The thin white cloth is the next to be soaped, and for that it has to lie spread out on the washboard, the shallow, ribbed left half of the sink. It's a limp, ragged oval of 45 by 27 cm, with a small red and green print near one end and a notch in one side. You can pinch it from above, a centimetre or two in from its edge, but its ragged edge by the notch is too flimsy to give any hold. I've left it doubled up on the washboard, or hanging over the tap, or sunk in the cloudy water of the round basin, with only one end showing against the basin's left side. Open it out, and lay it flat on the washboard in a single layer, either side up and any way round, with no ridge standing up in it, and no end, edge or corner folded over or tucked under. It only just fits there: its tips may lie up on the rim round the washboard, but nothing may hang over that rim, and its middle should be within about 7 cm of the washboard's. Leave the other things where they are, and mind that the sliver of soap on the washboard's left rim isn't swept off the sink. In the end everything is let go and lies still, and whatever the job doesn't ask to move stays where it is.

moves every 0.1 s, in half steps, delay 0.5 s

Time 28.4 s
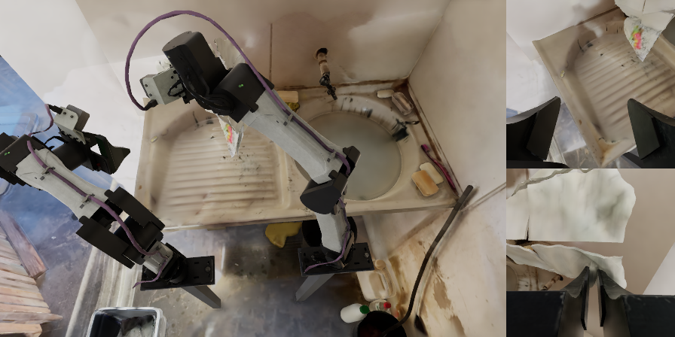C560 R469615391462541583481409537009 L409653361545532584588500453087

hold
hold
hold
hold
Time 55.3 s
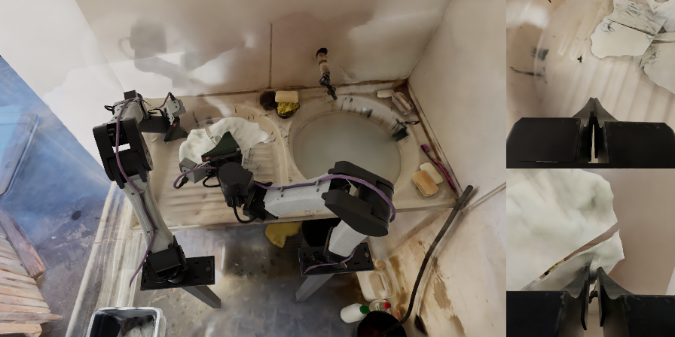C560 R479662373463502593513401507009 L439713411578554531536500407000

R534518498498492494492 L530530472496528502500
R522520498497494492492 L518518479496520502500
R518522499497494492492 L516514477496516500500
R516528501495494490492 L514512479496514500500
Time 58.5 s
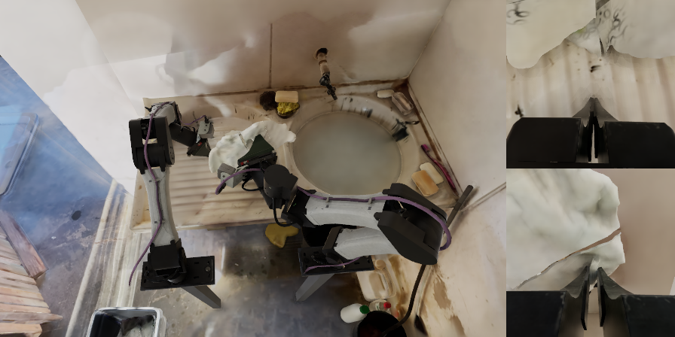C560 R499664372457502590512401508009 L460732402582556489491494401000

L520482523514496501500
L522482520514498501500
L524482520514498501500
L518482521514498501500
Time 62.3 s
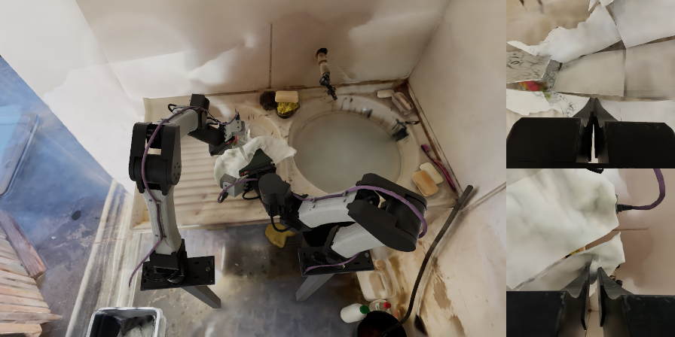C560 R499681372458513590508402518009 L479716393571570505509498400000

R494498496498498506492 L502506506
R494496498 L502506506
R496498500 L502506504
R496496500 L502504504
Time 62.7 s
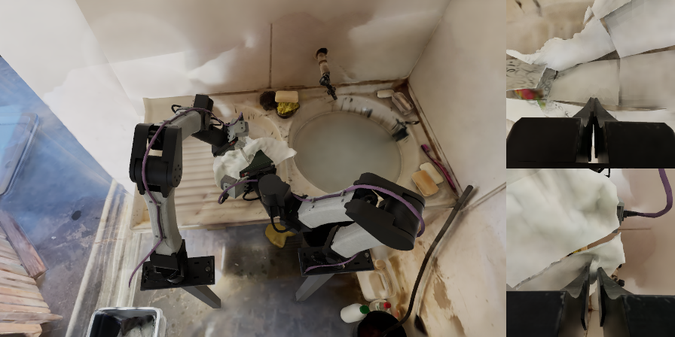C560 R500683372458514590507402519009 L481716392570571505510498401000

R498496500 L502504502
R498496500
R498496500
R498496500
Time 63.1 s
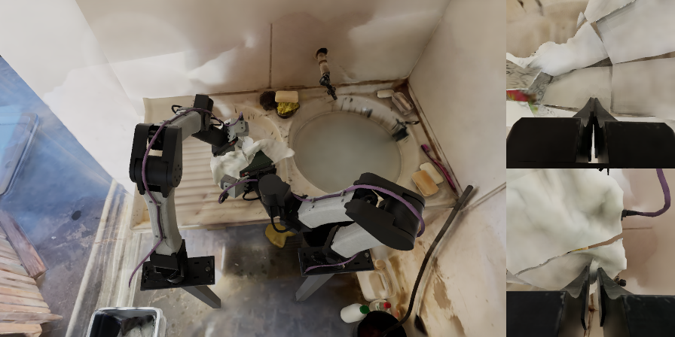C560 R500683372458514590509402520009 L481716393570571507511499401000

R498496500 L500504498
R498496500
R498496500
R498496500
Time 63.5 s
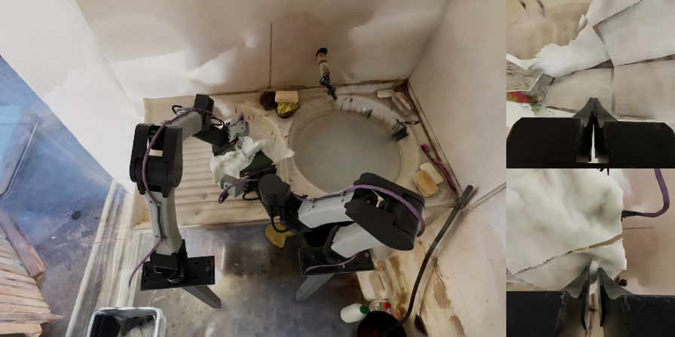C560 R500683372458514590510402520009 L481716393570571507511500401000

R498496500
hold
L489508513500484496500
L480514528501470492500
L471516540503458488500
L466506559509450485500
L468490558511460489500
L468482560515462489500
L472478560517464489500
L470482554515464489500
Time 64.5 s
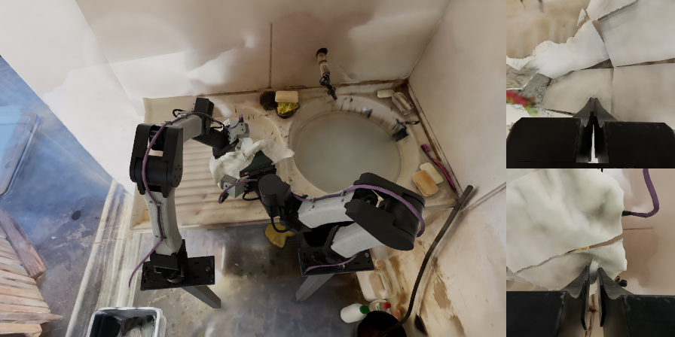C560 R499683372458514589510402520009 L481720392570571510517497401000

L474478550514472493500
L476474552516476493500
L477474548516478495500
L475480542514478495500
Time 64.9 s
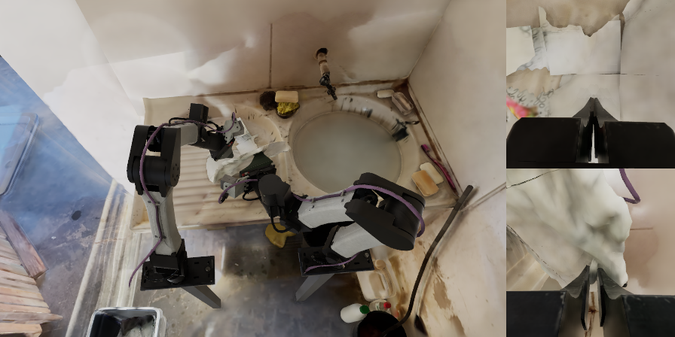C560 R499683372457514589510402520009 L478723396570568523535496406000

L471482540512476495500
L471482542514476495500
L471482542514478495500
L477480536512482497500
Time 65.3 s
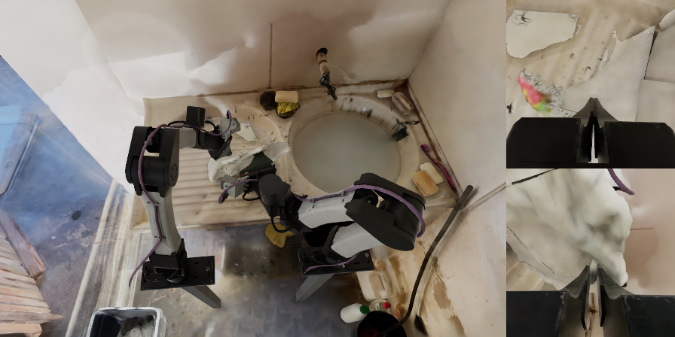C560 R499683372457514589510402520009 L476724400569565532546496411000

L478480534512488497500
L482482527510492499500
L482482523510494499500
L482484521510494499500
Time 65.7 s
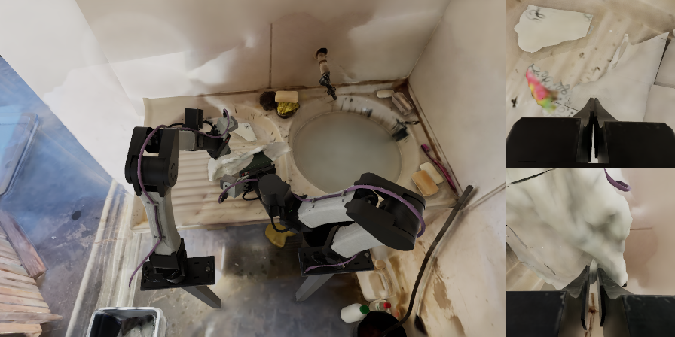C560 R499683372457514589510402520009 L475725402567563539553496415000

L482484521510494499500
L485486519508494499500
L491488513506496500500
L496490506
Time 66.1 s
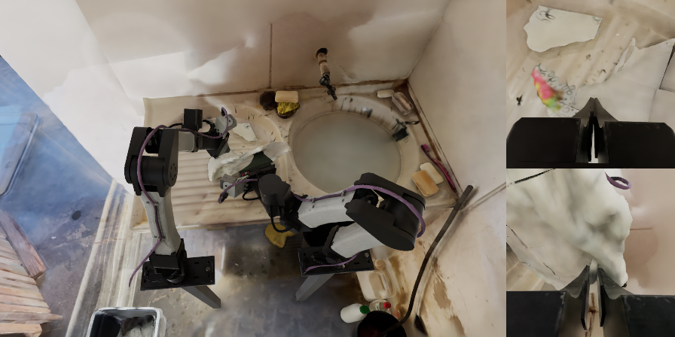C560 R499683372457514589510402520009 L474725403566562542556496417000

L500492504
L500494502
L500494500
hold
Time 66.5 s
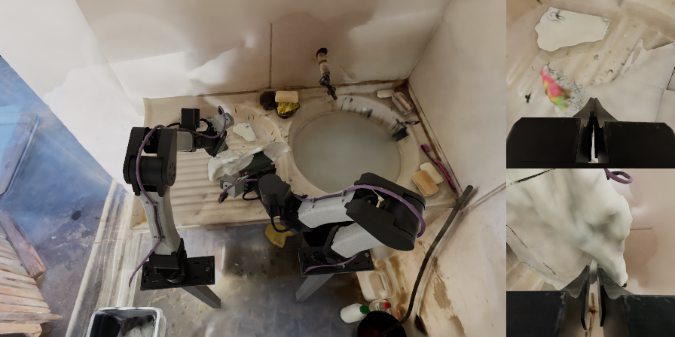C560 R499683372457514589510402520009 L472724405565561545558498419000

hold
hold
hold
hold
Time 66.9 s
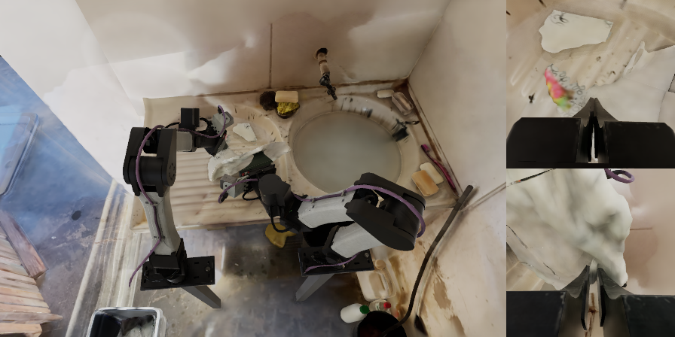C560 R499683372457514589510402520009 L472723406565560546559499419000

L499506508488492495500
L497508516475482490500
L496510526465474487500
L496520528457468483500
L495542516449466482500
L494560504440466480500
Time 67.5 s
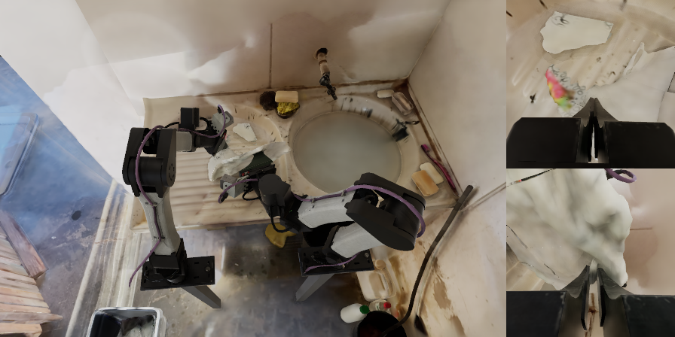C560 R499683372457514589510402520009 L472722406565560547559498420000

L494562502438466480500
L494554506440466480500
L496552504440466480500
L498554500440466480500
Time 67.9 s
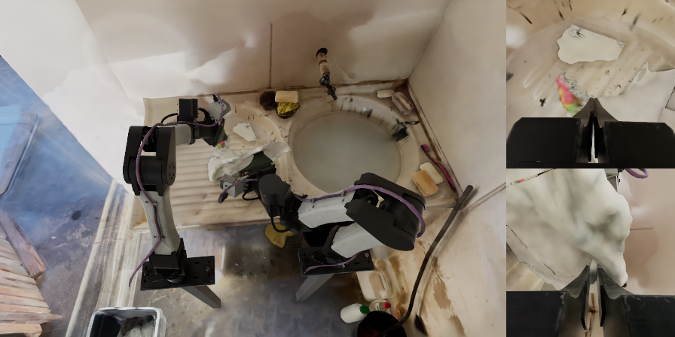C560 R499683372457514589510402520009 L472718413563559550569487429000

L500560498447470482500
L500566494451476486500
L499572492461484491500
L501570490471490494500
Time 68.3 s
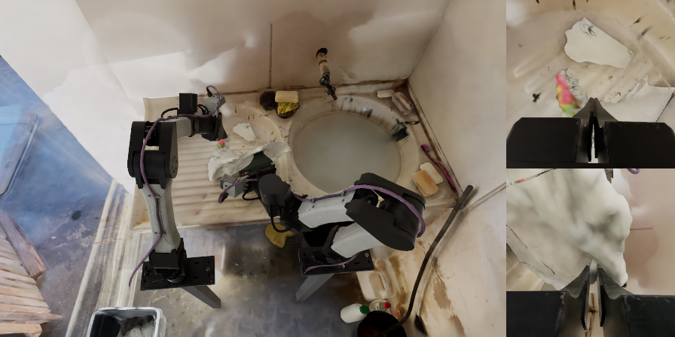C560 R499683372457514589510402520009 L471720416562562548576469443000

L501568488478496498500
L501562490482498499500
L501562492484500499500
L502558496486500499500
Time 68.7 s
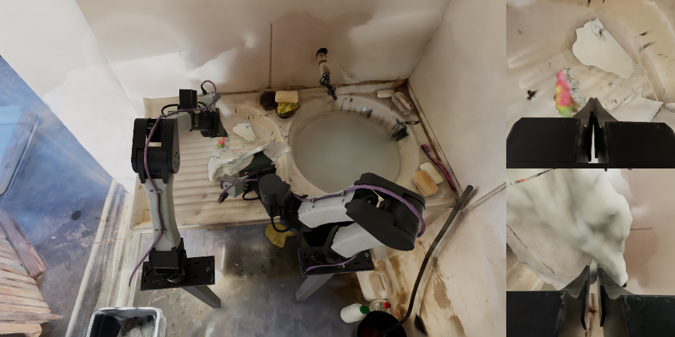C560 R499683372457514589510402520009 L471723419561565545579454461000

L502556498490500501500
L502552500490500501500
L502546500492500501500
L502542500492500501500
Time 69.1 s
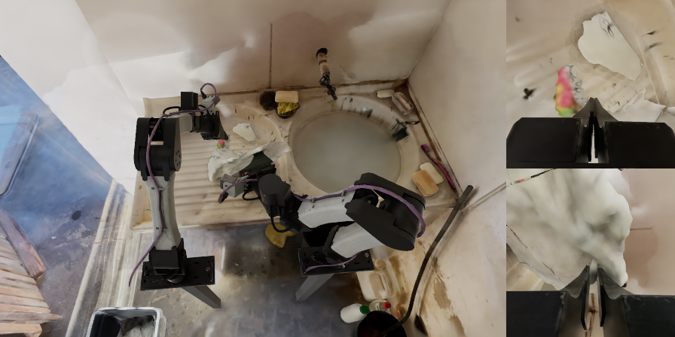C560 R499683372457514589510402520009 L471728418560567543580450466000

L502538502494500500500
L502538502494500500500
L502538502494502500500
L502534498494502500500
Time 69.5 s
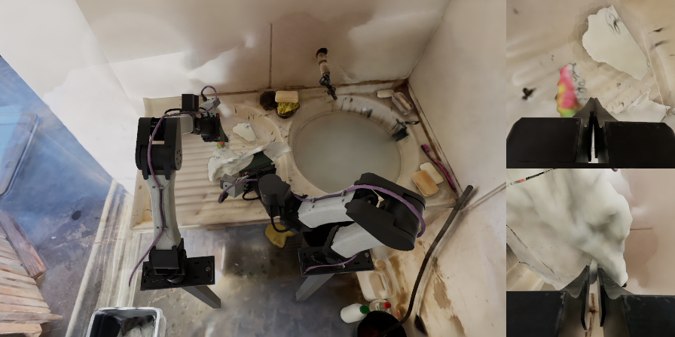C560 R499683372457514589510402520009 L471730417560568542580449467000

L502524496
L501522490
L501520488494502500500
L501518488494500500500
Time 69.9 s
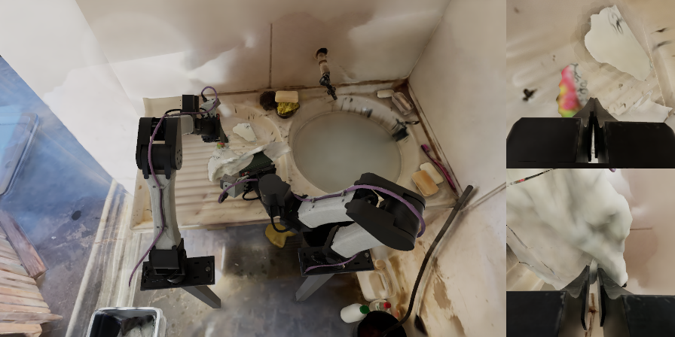C560 R499683372457514589510402520009 L471732418560568542580449468000

L501516488494500500500
L501516488
L501516488
L501514488
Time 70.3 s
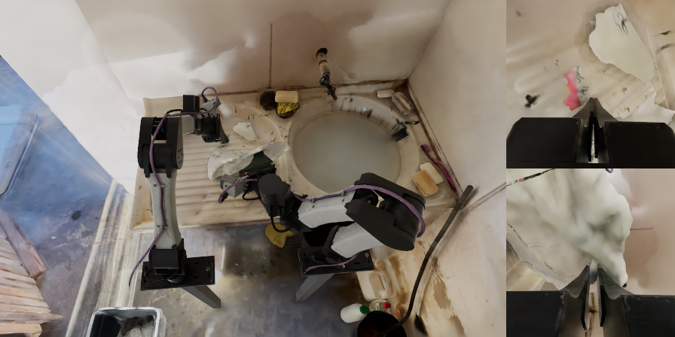C560 R499683372457514589510402520009 L471733419560568542580449468000

L501514488
L499514488
L499514488
L499512488
L499512488
L499512488
L501512488
L499512488
L499512488
R489510481487500491492 L482512495494502500500
R477518462475500482492 L464512501494504500500
R472532444464500477492 L450512506494504500500
R479554435458502471492 L438512505494504504500
R495584432455506465492 L438512501494504506500
R507600431457506461492 L440512498495504508500
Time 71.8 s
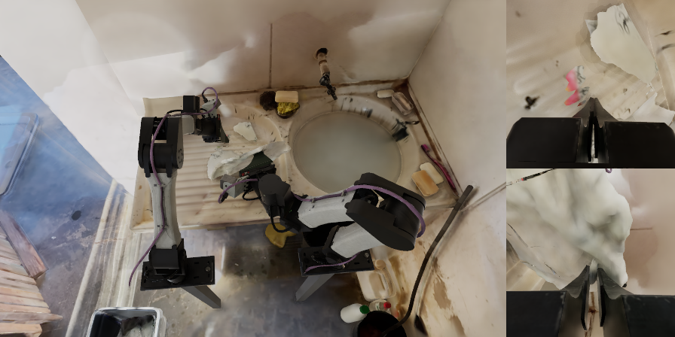C560 R499683372457514589509402520009 L471734419561568542580449468000

R511604433459508463492 L442512498495504508500
R509606437461506463492 L442512498495504508500
R515582457472508472492 L452512496495502508500
R513580461472506474492 L452512496495502508500
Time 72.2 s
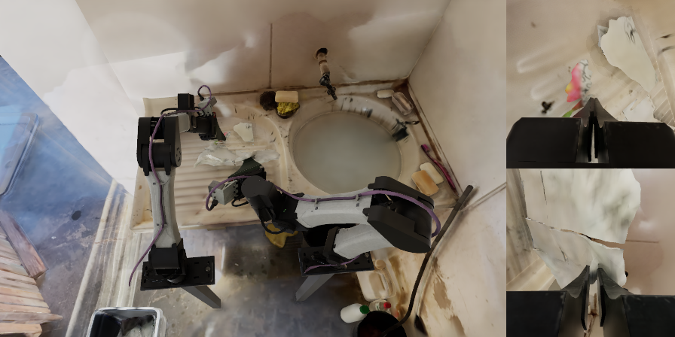C560 R491683364454529584501406533009 L467734422564565541577446465000

R507584457470504474492 L452512496495502508500
R505572464474502478492 L456510495495500508500
R505576464472500476492 L454510495497500510500
R509574465472500478492 L456510495497500510500
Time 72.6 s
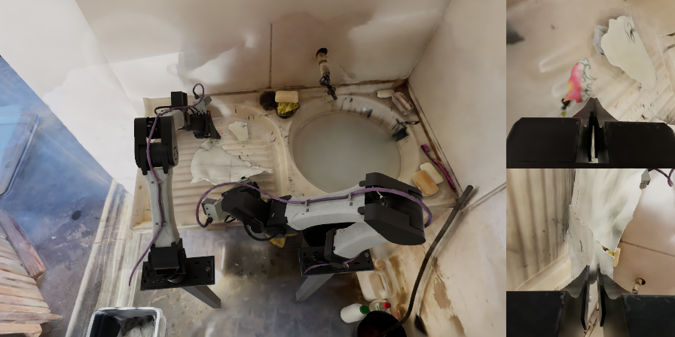C560 R489695354460551576486415550009 L462734424565565539576446464000

R505576466474500476492 L458510495497500510500
R510562471480500479492 L464510495497498508500
R512556475481500481492 L465510493497498508500
R514550479483500483492 L468510494495498508500
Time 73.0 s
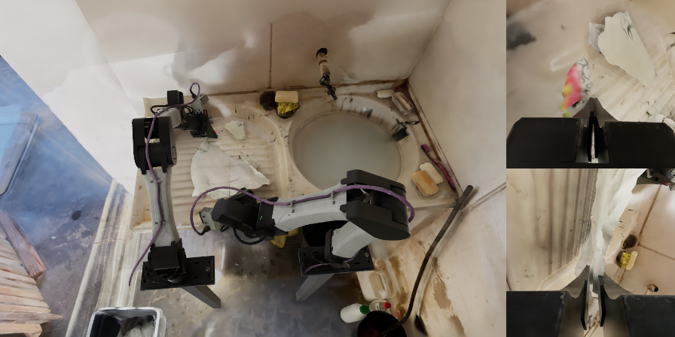C560 R488703349465563569479423560009 L459734425566565538575445463000

R513550479483500483492 L468510494495498508500
R515550481485500483492 L468510494495498508500
R515548483485500483492 L468508494497498508500
R515544483485500483492 L468508494497498508500
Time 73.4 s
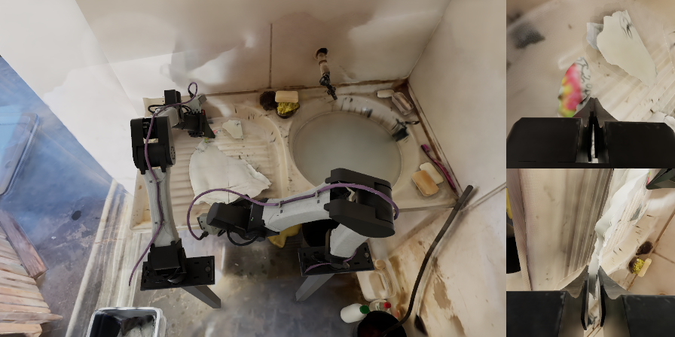C560 R487710346469572563474430567009 L457734426566565537575446462000

R515544483485500483492 L468508494497498508500
R517544485487500483492 L468508494497498508500
R517540485487500485492 L468510494497498508500
R519536487489500485492 L471508494497498508500
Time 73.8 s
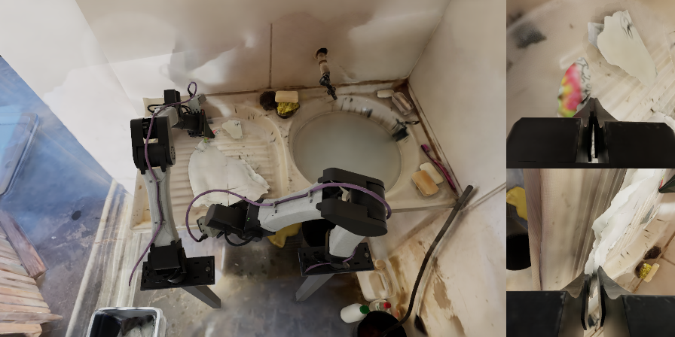C560 R486714344471576559471435570009 L457734426566565537575445462000

R519530489491500487492 L480510495498498506500
R521528490493502486492 L486508499498498506500
R523530490493502486492 L488508499498498506500
R523530490493502486492 L488508499498498506500
